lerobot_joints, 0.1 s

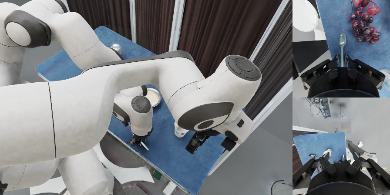R joints -11 -33 -22 -141 -13 107 19, 306 -477 347, -2 1 -100, -100 -2 2, 85. L joints -36 33 -24 -122 25 149 150, 268 -249 23, -1 0 -100, 100 -8 -1, 22. Camera 3 -529 942, 42 40 -82, 70 -72 1
{"right_j1.pos": -11.0, "right_j2.pos": -33.2, "right_j3.pos": -21.6, "right_j4.pos": -140.6, "right_j5.pos": -12.5, "right_j6.pos": 107.4, "right_j7.pos": 18.7, "right_grip.pos": 100, "left_j1.pos": -36.4, "left_j2.pos": 32.6, "left_j3.pos": -23.9, "left_j4.pos": -121.7, "left_j5.pos": 25.2, "left_j6.pos": 149.3, "left_j7.pos": 150.5, "left_grip.pos": 26}

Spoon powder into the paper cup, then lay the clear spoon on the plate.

{"right_j1.pos": -11.0, "right_j2.pos": -33.2, "right_j3.pos": -21.6, "right_j4.pos": -140.6, "right_j5.pos": -12.5, "right_j6.pos": 107.4, "right_j7.pos": 18.7, "right_grip.pos": 100, "left_j1.pos": -34.1, "left_j2.pos": 33.8, "left_j3.pos": -26.1, "left_j4.pos": -121.4, "left_j5.pos": 28.6, "left_j6.pos": 149.1, "left_j7.pos": 148.1, "left_grip.pos": 26}
